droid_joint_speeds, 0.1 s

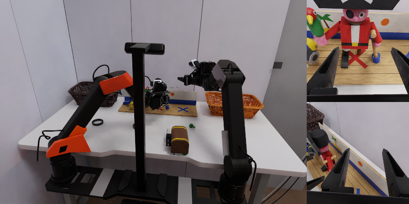R joints 11 118 -73 -39 32 -7, 520 -131 203, 72 69 -11, 69 -72 3, 52. L joints -52 130 -76 -37 48 -17, 448 -13 99, 97 -2 -26, -1 -100 6, 83. Camera -556 -117 520, 90 13 -41, 14 -99 1

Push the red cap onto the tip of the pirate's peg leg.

[0.00, 0.00, 0.00, 0.00, 0.00, 0.00, 0.43, -0.01, 0.01, -0.04, 0.05, 0.01, 0.00, 0.10]
